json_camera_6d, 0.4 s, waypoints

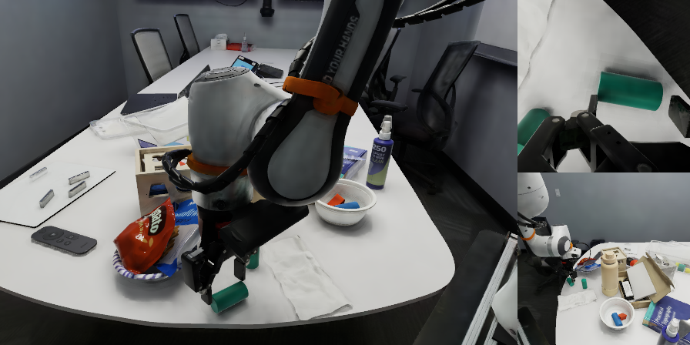R -57 188 577, -3 90 42, -68 29 -67, 70. Camera 457, 3 -90 -44
{"arm": {"position": [-0.057, 0.188, 0.577], "rotation": [0.732, 0.307, -0.608, -0.680, 0.295, -0.671], "gripper": 0.070}}

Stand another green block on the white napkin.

{"arm": {"position": [-0.051, 0.181, 0.577], "rotation": [0.983, -0.054, 0.176, 0.182, 0.429, -0.885], "gripper": 0.070}}
